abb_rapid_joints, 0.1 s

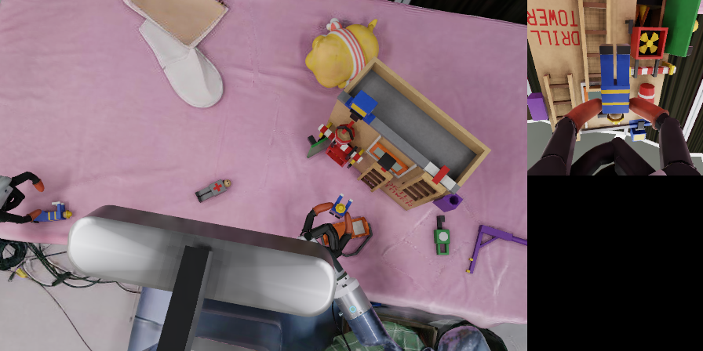R joints 32 -100 -13 -77 -93 88 -114, 366 -163 140, 94 -34 3, 34 94 -2, 27, tips 28 103 115, 23 126 139, 4 69 73, -14 77 67, -32 79 67. L joints -9 -80 14 -46 89 77 -53, 269 466 76, 15 -58 -80, 99 13 9, 37, tips -17 92 121, -3 124 150, 7 71 81, 25 77 72, 45 80 77. Camera 228 -36 1111, 18 4 -98, 20 -98 0
T_ROB_R: MoveAbsJ [31.9,-100.3,-13.3,-77.0,-93.4,87.5,-114.3], vmax, fine, tool0;
T_ROB_R: g_MoveTo 27.5;
T_ROB_R: Set_thumb [28.3,103.5,114.6];
T_ROB_R: Set_index [22.6,126.2,138.9];
T_ROB_R: Set_middle [3.6,68.9,73.3];
T_ROB_R: Set_ring [-13.6,77.4,67.5];
T_ROB_R: Set_little [-32.5,79.4,67.4];
T_ROB_L: MoveAbsJ [-9.3,-80.4,14.2,-46.3,89.1,76.6,-52.8], vmax, fine, tool0;
T_ROB_L: g_MoveTo 36.8;
T_ROB_L: Set_thumb [-17.3,91.6,121.2];
T_ROB_L: Set_index [-2.7,123.9,149.8];
T_ROB_L: Set_middle [7.0,71.4,80.7];
T_ROB_L: Set_ring [24.7,76.8,71.6];
T_ROB_L: Set_little [45.1,79.7,77.1];

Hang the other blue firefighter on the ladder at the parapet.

T_ROB_R: MoveAbsJ [31.2,-100.3,-11.0,-78.8,-89.5,86.7,-113.1], vmax, fine, tool0;
T_ROB_R: g_MoveTo 0.6;
T_ROB_R: Set_thumb [28.4,103.4,114.7];
T_ROB_R: Set_index [22.6,126.0,138.8];
T_ROB_R: Set_little [-32.5,79.4,67.3];
T_ROB_L: MoveAbsJ [-7.4,-77.7,14.4,-50.3,86.7,73.2,-51.0], vmax, fine, tool0;
T_ROB_L: g_MoveTo 43.3;
T_ROB_L: Set_thumb [-17.3,92.1,120.5];
T_ROB_L: Set_index [-2.6,123.2,149.7];
T_ROB_L: Set_ring [24.7,76.8,71.7];
